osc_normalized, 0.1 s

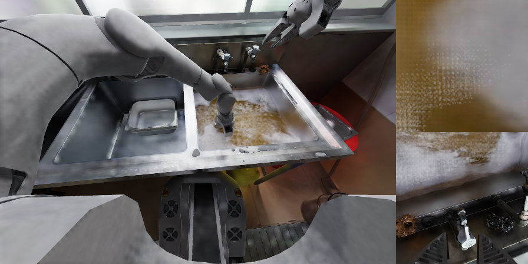R 671 -294 214, 53 27 -80, 1 94 33, 38. L 459 -145 -196, 11 -19 -98, -9 98 -20, 39. Base. Head 0 57. Camera 44 25 449, 55 0 -84, 0 -100 0

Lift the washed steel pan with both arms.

[0.012, -0.053, -0.067, -0.094, 0.004, 0.072, 0.34, 0.000, 0.000, 0.000, 0.000, 0.000, 0.000, 0.33, 0.000, 0.000, 0.000, 0.000, 0.000]
